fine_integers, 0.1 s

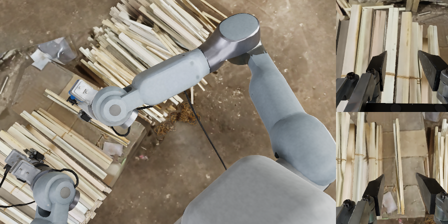R 526 55 398, 47 16 -87, 29 -96 -1, 43. L 536 303 374, 69 21 -69, 30 -95 1, 41. Camera 117 66 1437, 21 -18 -96, -65 -76 0
52569,5543,39834,-29216,-4359,-7760,4293,53633,30308,37422,-27619,-4266,-11751,4082

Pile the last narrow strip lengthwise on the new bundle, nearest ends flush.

52801,5370,39984,-29259,-4384,-7848,4388,53638,30294,37408,-27618,-4265,-11753,4122
